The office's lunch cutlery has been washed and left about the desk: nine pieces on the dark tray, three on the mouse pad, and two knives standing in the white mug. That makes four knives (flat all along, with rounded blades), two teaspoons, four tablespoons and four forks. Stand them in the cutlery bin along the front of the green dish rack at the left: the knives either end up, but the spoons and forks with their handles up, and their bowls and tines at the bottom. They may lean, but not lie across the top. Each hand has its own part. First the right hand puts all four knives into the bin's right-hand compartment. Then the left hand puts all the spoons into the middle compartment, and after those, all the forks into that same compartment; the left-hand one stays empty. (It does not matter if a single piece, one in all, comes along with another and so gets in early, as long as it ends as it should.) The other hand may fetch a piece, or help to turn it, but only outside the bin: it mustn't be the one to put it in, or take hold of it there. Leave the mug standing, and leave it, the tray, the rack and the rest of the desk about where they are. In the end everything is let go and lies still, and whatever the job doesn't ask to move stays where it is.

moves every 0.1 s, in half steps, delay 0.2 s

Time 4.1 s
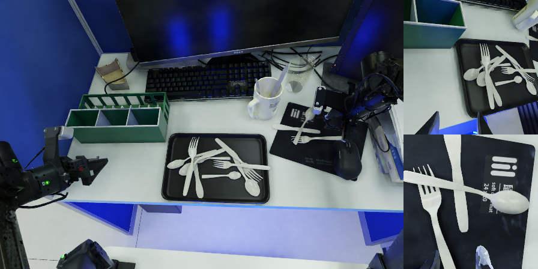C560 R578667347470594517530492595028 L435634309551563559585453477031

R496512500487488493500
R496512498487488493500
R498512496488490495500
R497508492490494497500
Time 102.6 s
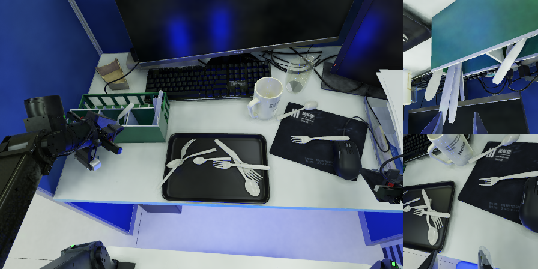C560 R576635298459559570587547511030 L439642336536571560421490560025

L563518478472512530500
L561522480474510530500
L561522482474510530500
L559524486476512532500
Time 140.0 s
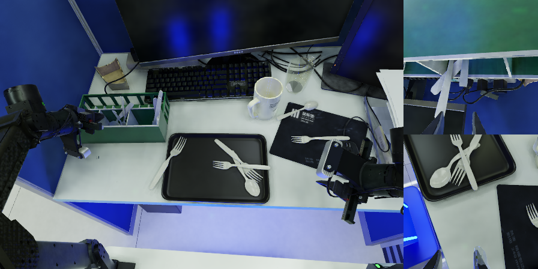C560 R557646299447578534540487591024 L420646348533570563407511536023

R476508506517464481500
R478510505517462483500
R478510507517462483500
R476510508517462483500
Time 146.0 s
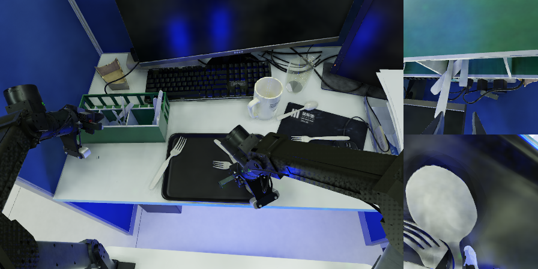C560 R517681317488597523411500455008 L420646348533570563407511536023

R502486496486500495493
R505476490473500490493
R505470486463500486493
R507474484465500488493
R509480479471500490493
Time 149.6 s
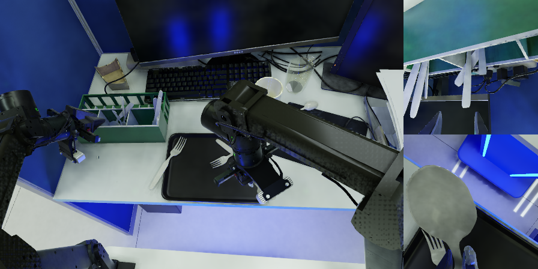C560 R520653300517597483415506448008 L424642342541566563417499555029

R466470528546488491493 L542488473517540515500
R466470528546488493493 L542488475517540515500
R466470530546488493493 L545486477519540515500
R464470530546488493493 L547482481521540515500
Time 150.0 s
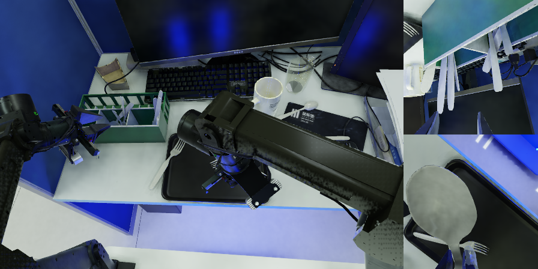C560 R514647304521597510421523444008 L430639337550563560433484572031

R462470533546488493493 L547482483521540513500
R460474533546486493493 L547484483519540513500
R460474533548486493493 L547486483519540515500
R458470533548486493493 L547484483521540515500
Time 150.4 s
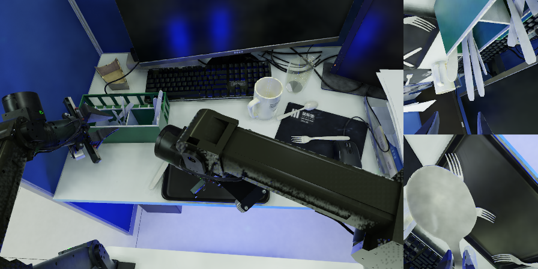C560 R507642307523590537427541445008 L438636334559560554454470584031

R458470535548488493493 L545484485521540515500
R460470537548488493493 L547484487521540513500
R460470539550486493493 L547486487519540513500
R461470541550486493493 L547490487519540513500
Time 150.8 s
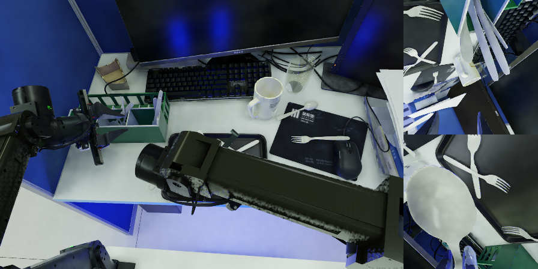C560 R500637311521577561434557451008 L446632332565560546479455587031

R474480530534492494493 L547490487519540515500
R487486521518498497493 L545490489519540515500
R497494512510500497493 L544492491519538515500
R497494510508500497493 L544496491519538517500
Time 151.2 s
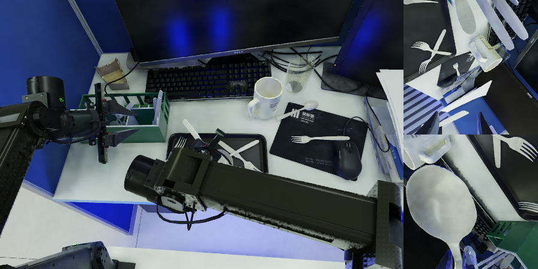C560 R494634315518562577439568459008 L455629330571560537505444583031

R499494510508500497493 L544496491519538517500
R499494508508500497493 L542494491519538517500
R498498506 L542496491519538517500
R498500504 L544498491521538517500
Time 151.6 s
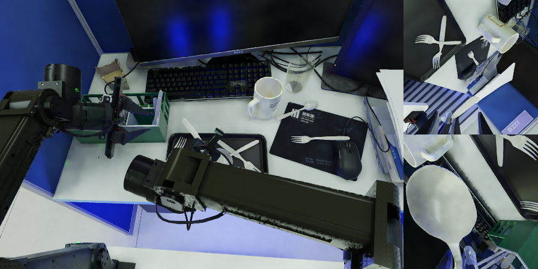C560 R494633316518560578440569460008 L464626329574562526529435571031

L526502494513522513500
L522502495511520511500
L522502497511522511500
L526502496513524511500
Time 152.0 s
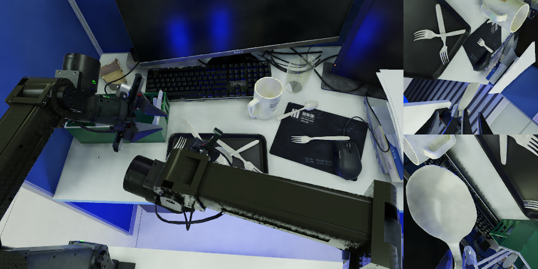C560 R494633316518559579440570461008 L471624328574565518547431556031

L514504497507514510500
L512506497507512508500
L512506497507512508500
L514506497507512508500
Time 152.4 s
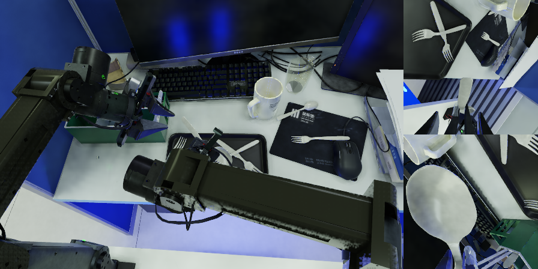C560 R494633317518559579440571462008 L475624327573567514555430546031

L514504497507512508500
L514504497507512508500
L512506499507512508500
L506506500504508506500
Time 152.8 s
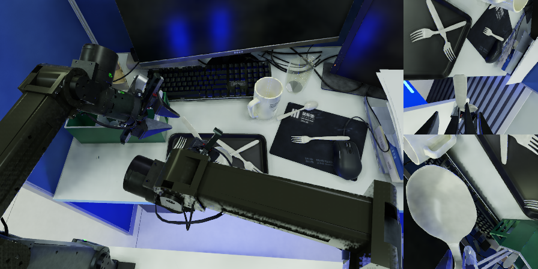C560 R494633317518559579440571462008 L478623326572569511561430538031

L500508500502504504500
L498506500
L500506502
L500506502
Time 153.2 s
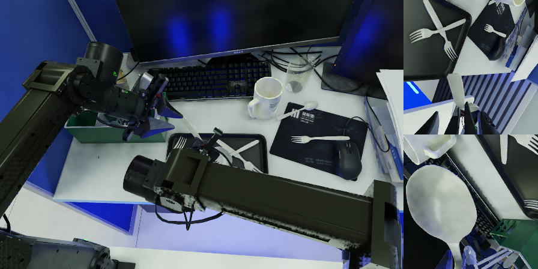C560 R494633317518558579440571462008 L479623326571569509563430534031

L498506502
L500504500
hold
hold
hold
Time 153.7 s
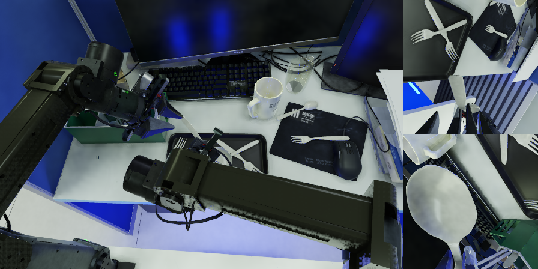C560 R494633317518558579440571462008 L479624326571570509564431534031

hold
L506510502
L514518503
L520522505
L520520507
L516516507502496498500
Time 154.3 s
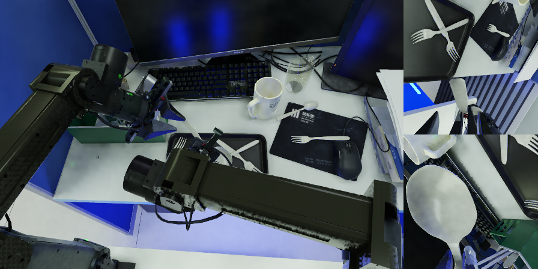C560 R493633317518558579440571462008 L481626326570570509565431533031

L514514507
L510508505
L510504505
L510508503
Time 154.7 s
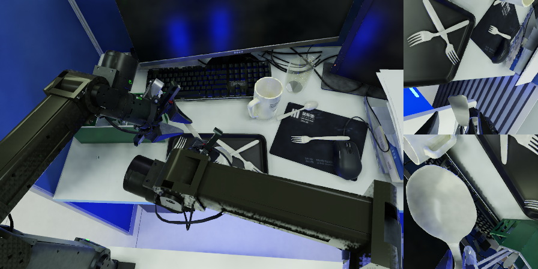C560 R494633317518558579440571462008 L484629327571570509564431534031

L512510503
L508508505
L504504506500498498469
L502502504500498500469
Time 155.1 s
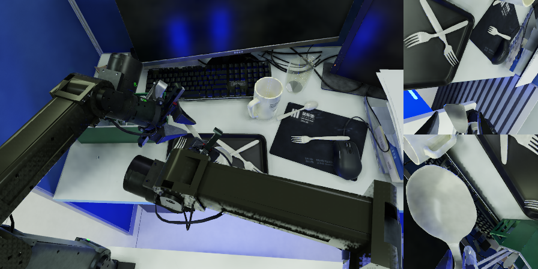C560 R494633317518558579440571462008 L486631327571570510564431534031

L502500502500500500482
L500500502500500500488
L500500502500500500488
L500500500500500500488
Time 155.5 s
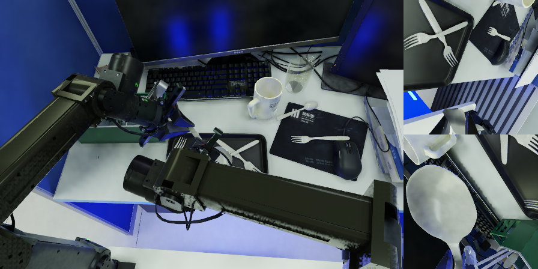C560 R494633317519558579440571462008 L486631327571570510564431534013

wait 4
R500500500500500502516 L500500500500500500504
R500500500500500500516
R497494490500500500512
R499488480
R496478464 L490496503506498502500
R497472456498504502500 L478496505512498503500
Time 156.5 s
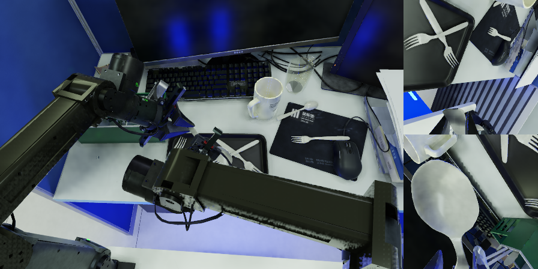C560 R493632316518558579440571462023 L486632327571570510564431534013

R512484473495510508500 L454494509525498510500
R530498496491518515500 L437494516535498516500
R543516519485526523500 L427494519540498523500
R552522533484530527500 L425496519538500526500
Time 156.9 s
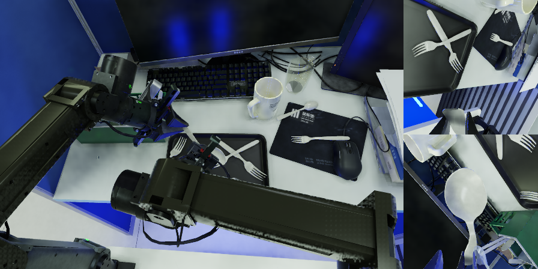C560 R492627310518559579437568463023 L481631328568572517566431529013

R553528537482530531500 L423498519536502528500
R548530535482530533500 L423500519534504530500
R544530533484530533500 L423500517530506534500
R542530533484530533500 L423498517526506536500
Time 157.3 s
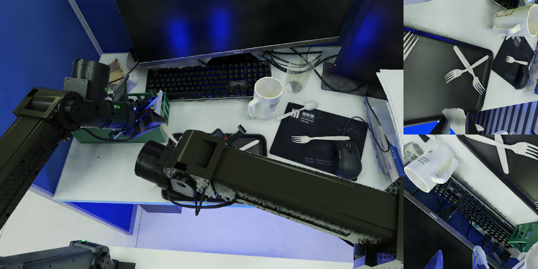C560 R503631317523568570422556471023 L467630331556576534576437515013

R542532533484530533500 L423498517524508536500
R544530533484530533500 L423494517522510537500
R542532533484528533500 L423490517520512537500
R540532533484528535500 L425488517518514537500
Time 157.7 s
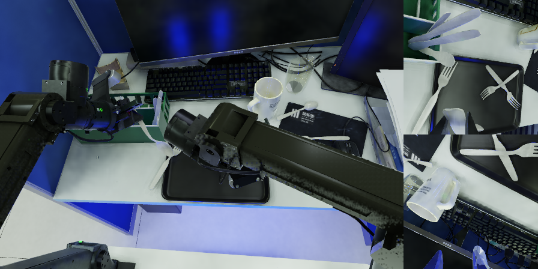C560 R513636325522577560409538484023 L453630335541580545588453503013

R540532533484528535500 L425486519516514537500
R538530534484530535500 L425484521514512535500
R538530534484530535500 L427484523516510533500
R538530534484530535500 L430482527516508531500
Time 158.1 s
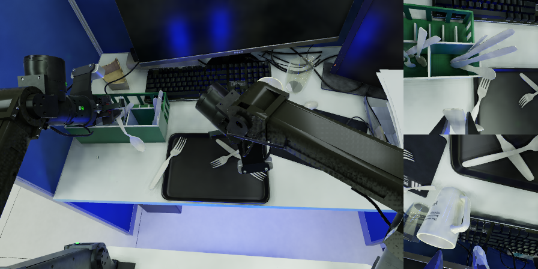C560 R522641332518585549402521500023 L439627338527582551596474492013

R538530532484528535500 L434478538520504525500
R536530532484528535500 L437474548524500522500
R534530534484528535500 L447474554527496516500
R534532534484528535500 L456474557529492512500
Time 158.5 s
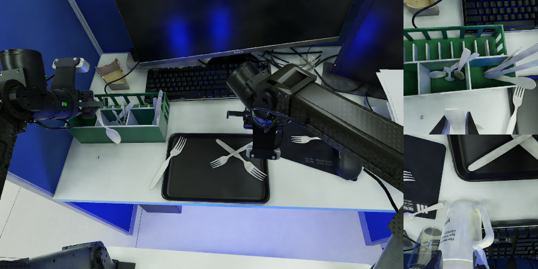C560 R532647339510591539402503518023 L427625343515580558599491488013

R534536534484528535500 L468478556528488506500
R532534534484530535500 L473484552526486502500
R532536534484530537500 L481492543522488499500
R532534534484530537500 L484500537520490497500
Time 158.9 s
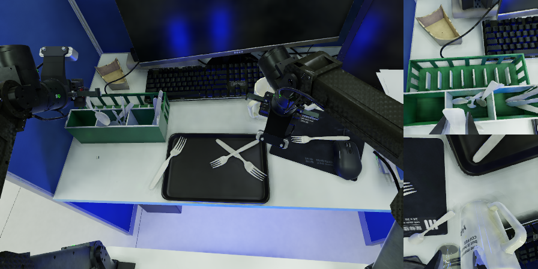C560 R541652346500595531408488537023 L420621352507571570600498491013

R530530536486528537500 L487518523514492499500
R528530536486528537500 L489530513508494499500
R528530536486528537500 L488542507506496500500
R531530538486530537500 L488546507506498502500
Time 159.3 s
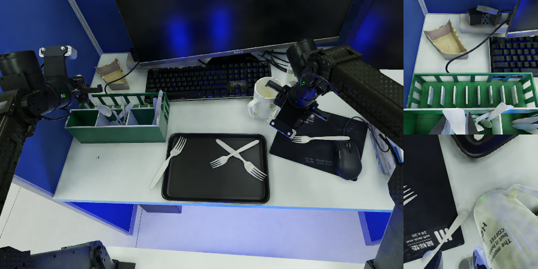C560 R550659353488596524420476556023 L418625357505565576600497496013

R531530538486530537500 L490552507
R526528534486528537500 L491548509506500502500
R511516521490518527500 L492528507
R507512518492516525500 L494518506
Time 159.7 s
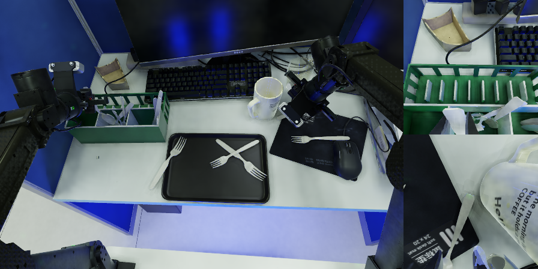C560 R559665361475595520438468571023 L417636357504565576600497498013

R503512518492516525500 L497516508506502502500
R507516518492516525500 L496520506
R509512515493514520500 L496516504
R499502508495508516500 L496504504
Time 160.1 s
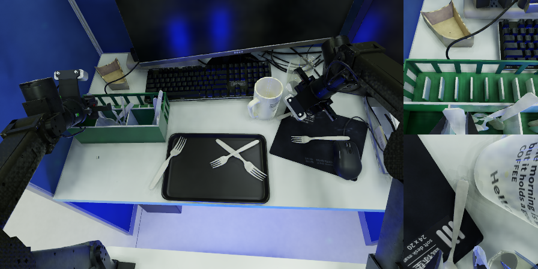C560 R562669364467593519449466579023 L416642357503564577600497498013

R490498503497504514500 L498506504
R488496499499502512500 L498508506
R488498497499502510500 L498512504
R490498497499502508500 L498510504
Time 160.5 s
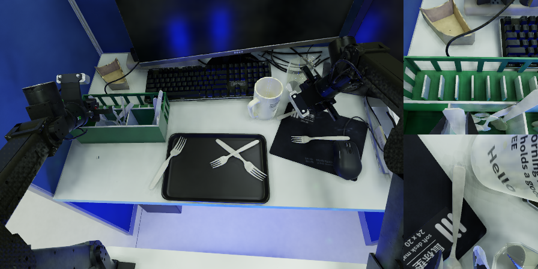C560 R564670366464591519454465582023 L415644357503564577600498498013

R490496499499502508500 L496510504
R492496499498500506500 L496508504
R496496500 L498502504
L498496504
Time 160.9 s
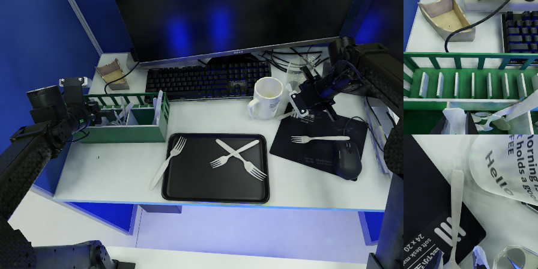C560 R563670366462591519456465582023 L415647357503564577600498498013

L498494504
L500496504
L500496504
L500496502
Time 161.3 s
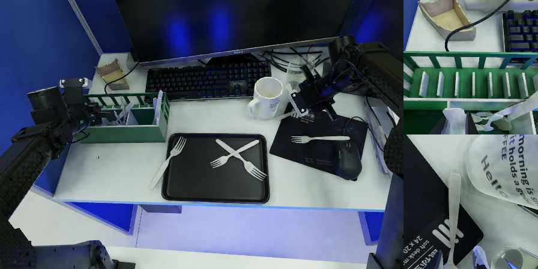C560 R563670366461590519456464582023 L415648357503564577600498498013

hold
hold
hold
R500506500504502496500 L498500500500500500516
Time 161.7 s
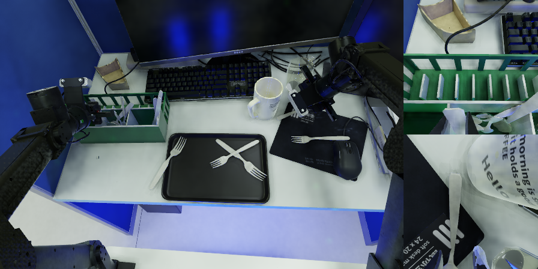C560 R563670366461590518456464582023 L415647358504563578600498497013

R500510502507506489500 L498500500500500500516
R502516506513512477500 L500492496500500500511
R501512514518514471500 L499486490
R503518516518514473500 L501474478
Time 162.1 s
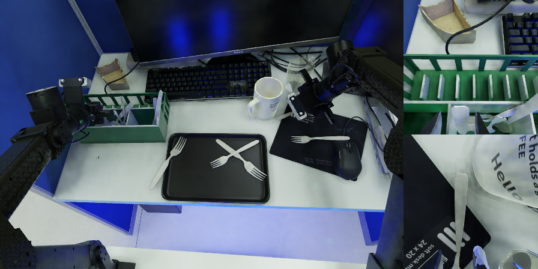C560 R563673365465592520456465583023 L415647358503563578600498497028

R505524518516514475500 L500462468
R505528518511510483500 L499454458
R501530518507506491500 L499452450
R501530514506502498500 L500472466
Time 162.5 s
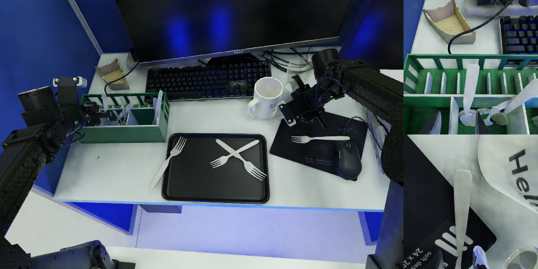C560 R563677367481594529456465583023 L415642354503562578600498497028

R503532508 L501492484
R502518506 L502504494
R504512502 L502504496
R504512498498502496478
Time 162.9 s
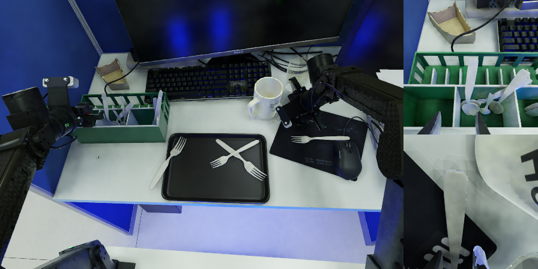C560 R562681369482593532457463582023 L414636349503562578600498497028

R504512496498502496478
R504510496498502496490
R504508498498502496494
R504508498498500496494
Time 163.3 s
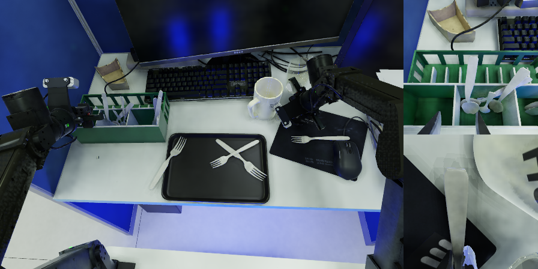C560 R562682369482593533457463582007 L414637349504563578600498497028

R504506498498500498494
R502494496
R502482496
R503468492
R501456492
R500450496
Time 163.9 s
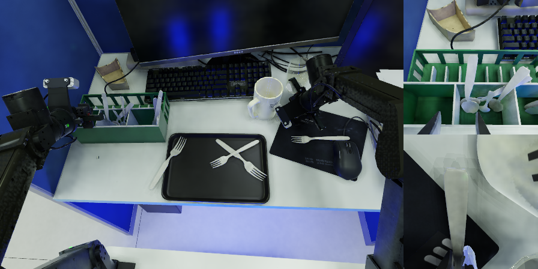C560 R563682368484594531457465583007 L414637348504563578600498497028

R500448502508500501494
R500454502506500502494
R500460502
R498464502
